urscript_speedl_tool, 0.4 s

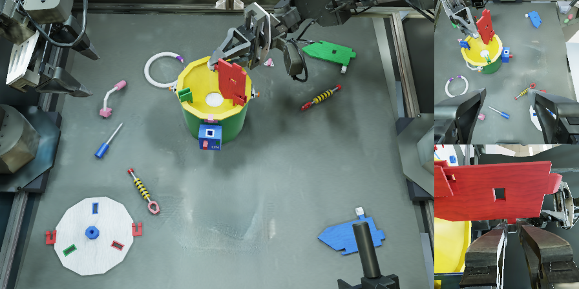R -12 625 475, -76 2 -65, -1 -100 -2, 10. L -204 528 384, 64 77 -2, -3 0 -100, 62. Camera 836, -1 90 44, 100 1 0

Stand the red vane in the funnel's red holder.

speedl(in_tool([-0.001, -0.012, 0.001, 0.00, 0.00, 0.00]), a=5) # right
rq_move(255) # right
speedl(in_tool([0.000, 0.000, 0.000, 0.00, 0.00, 0.00]), a=5) # left
rq_move(1) # left
